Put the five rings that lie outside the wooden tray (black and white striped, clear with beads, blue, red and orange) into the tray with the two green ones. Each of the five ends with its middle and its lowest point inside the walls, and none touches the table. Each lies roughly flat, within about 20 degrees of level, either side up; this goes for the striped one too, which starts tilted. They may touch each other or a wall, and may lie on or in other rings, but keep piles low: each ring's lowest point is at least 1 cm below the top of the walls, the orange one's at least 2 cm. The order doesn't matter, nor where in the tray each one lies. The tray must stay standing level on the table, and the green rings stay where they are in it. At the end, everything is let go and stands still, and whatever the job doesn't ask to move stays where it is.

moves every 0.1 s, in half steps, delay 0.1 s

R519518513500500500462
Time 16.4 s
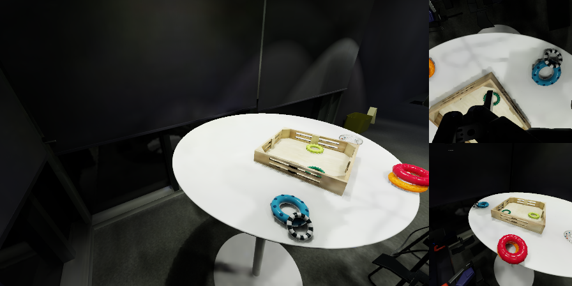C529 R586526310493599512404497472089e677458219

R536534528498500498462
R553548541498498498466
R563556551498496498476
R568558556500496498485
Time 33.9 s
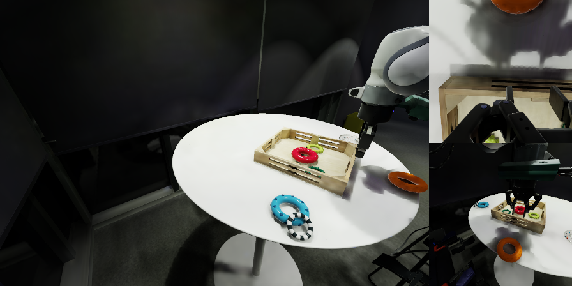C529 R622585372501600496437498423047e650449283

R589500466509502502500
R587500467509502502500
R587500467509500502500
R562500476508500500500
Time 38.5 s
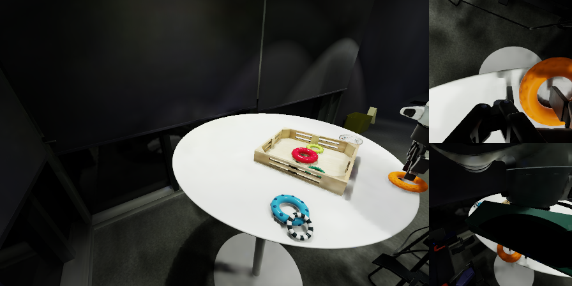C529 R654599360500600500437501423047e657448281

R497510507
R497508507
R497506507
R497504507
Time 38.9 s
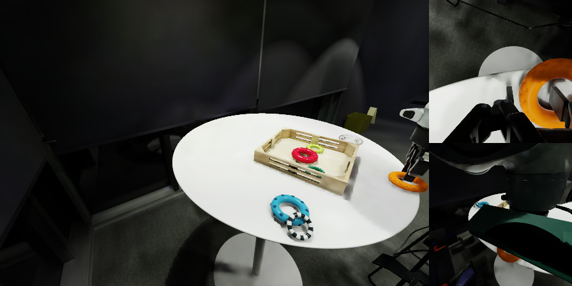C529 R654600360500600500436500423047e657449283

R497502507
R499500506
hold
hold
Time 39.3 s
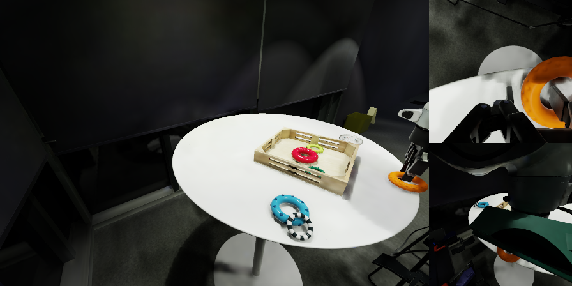C529 R653601361500600500436500423047e657449284

hold
hold
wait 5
R502500498500500500460
R502500498500500500460
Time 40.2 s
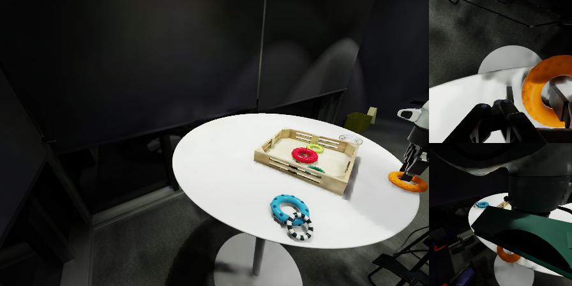C529 R653601361500600500436500423046e656449284

R502500498500500500460
R502500498500500500466
R502500498500500500473
R502500498500500500473
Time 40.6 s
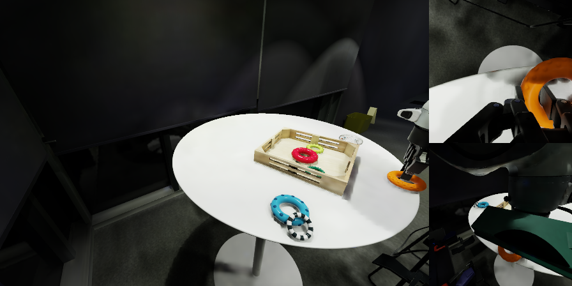C529 R653601361500600500436500423027e657449284

R502500498500500500473
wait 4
R494472501
R487446507
R472426522
R458414537
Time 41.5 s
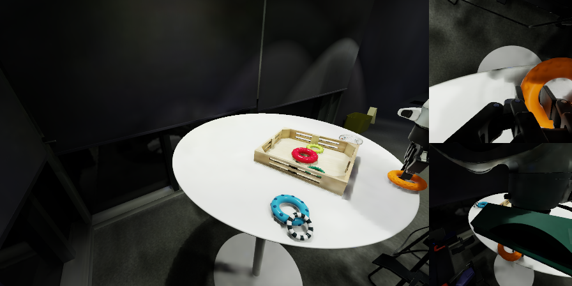C529 R652599361499600499437499423027e657449282

R446420549502504498490
R437432553
R432448558
R430458561
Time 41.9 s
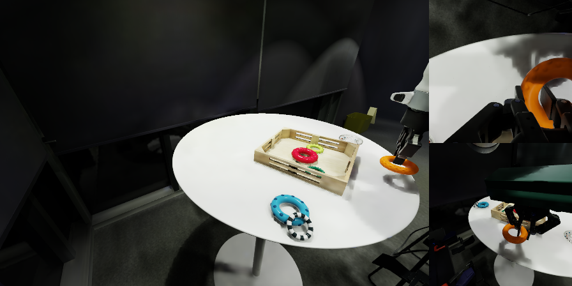C529 R645588367499600500437499422027e656447277

R431468564
R430476569498506498490
R428484571498506498490
R425488574498506498490
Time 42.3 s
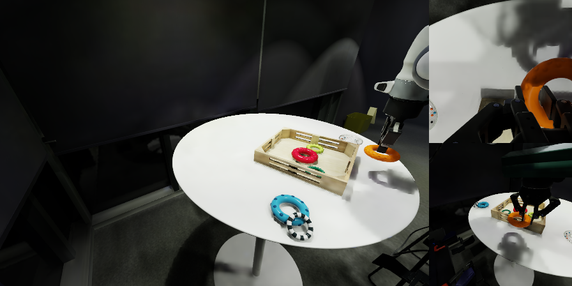C529 R635581375499600501437500422027e654448280

R423490574498506498490
R421490575496506499490
R421494575496506499490
R421498575498506498490
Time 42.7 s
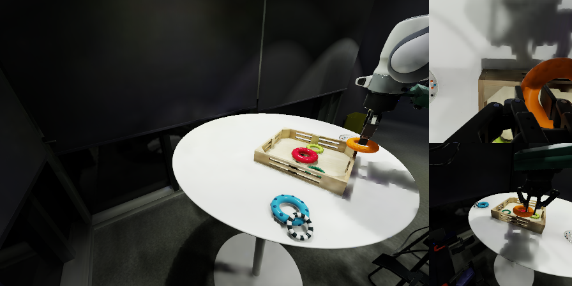C529 R625579384499600501437500423027e651450286

R431522564498506498490
R441546554498506498490
R463566538497506496490
R477574527498506498490
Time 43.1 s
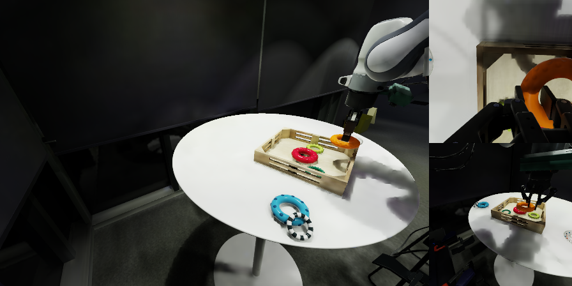C529 R617581390499600500436500423027e647453292

R484570523500506498490
R488564521502506500490
R488544521504506499490
R489536518504506499490
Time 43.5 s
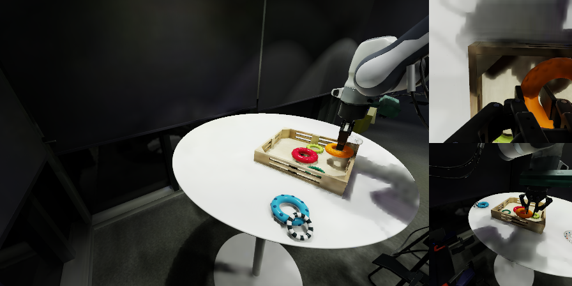C529 R616591391500600498436498423027e645457299

R491532518504506499490
R491526518
R491526516
R491526516
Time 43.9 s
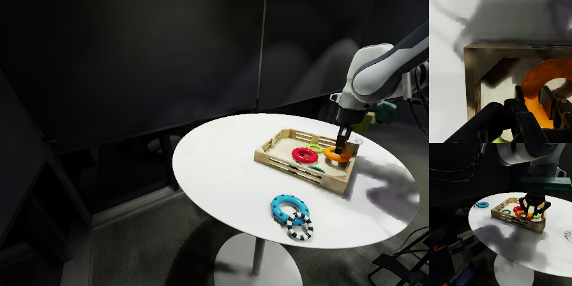C529 R616595391500600498435498424027e644458301

R491526516
R493528516
R493528516
R493524516
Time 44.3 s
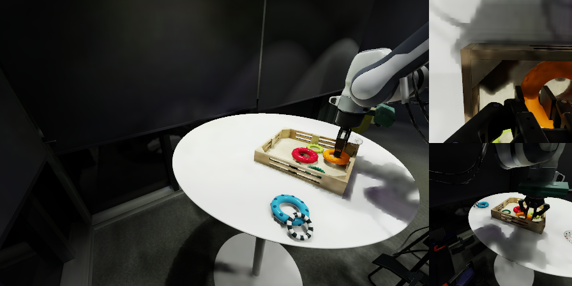C529 R616597391500600498435498424027e644459302

R493518516
R493512516
R493508516
R493506516
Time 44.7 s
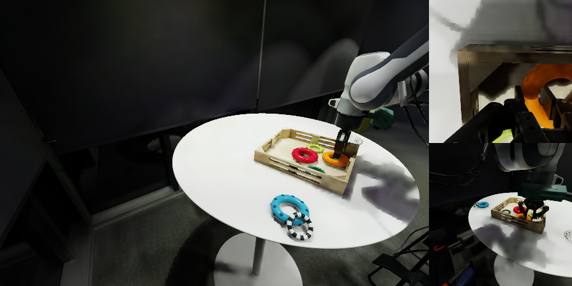C529 R616599391500600498435498424027e643460303

R494506513
R496506509
R497504507
R501502504
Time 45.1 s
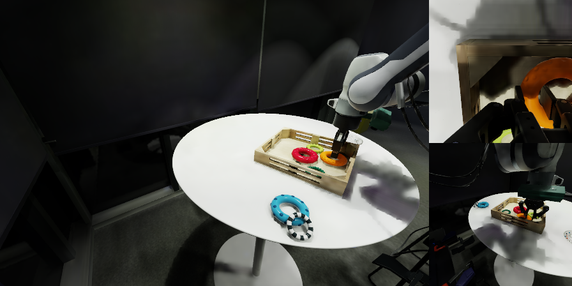C529 R615600392499600500434499425027e643461304

R502500502
R504500499
R504500499
R504500499
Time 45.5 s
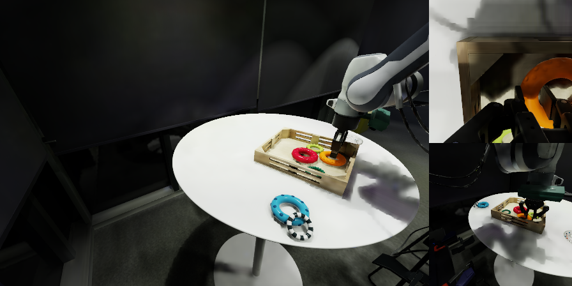C529 R615600393500600500433500425027e642461304

hold
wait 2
R502500498500498500520
R502500498500498500520
R502500498500498500520
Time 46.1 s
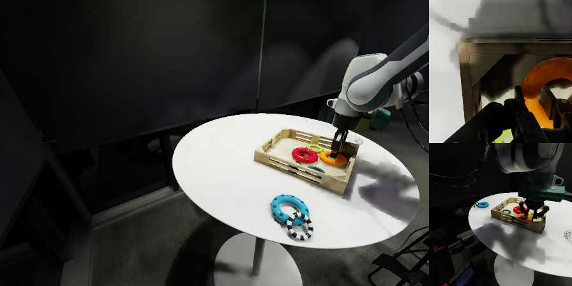C529 R615600393500600500433500425031e642461304

R502500498500498500513
hold
hold
hold
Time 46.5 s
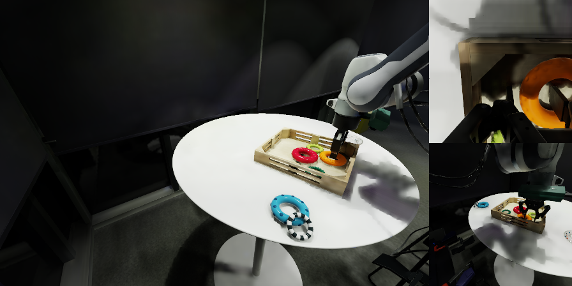C529 R615600393500600500434500425047e642461304

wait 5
R502464500
R502430500
R512402510
R525382513498504500500
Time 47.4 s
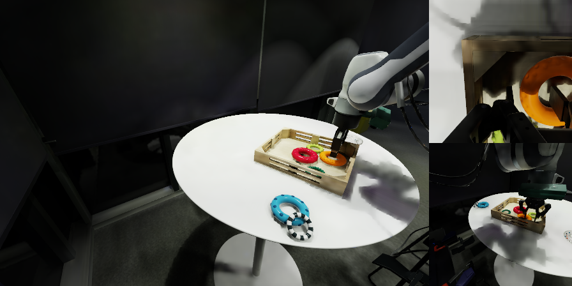C529 R615597393500600501434500425047e643460303

R542398526
R556420536
R564454545496504499500
R566478548494504499500
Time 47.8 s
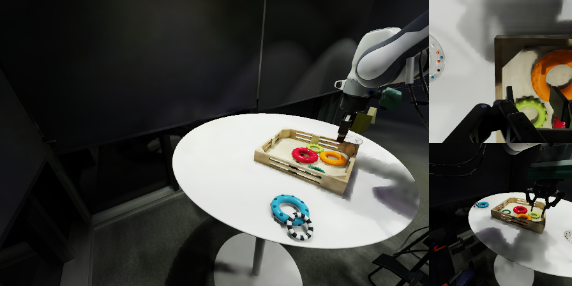C529 R621584398500600502433501426047e647456298

R563492553494504499500
R560500557494504501500
R557506562494504501500
R555510565494504501500
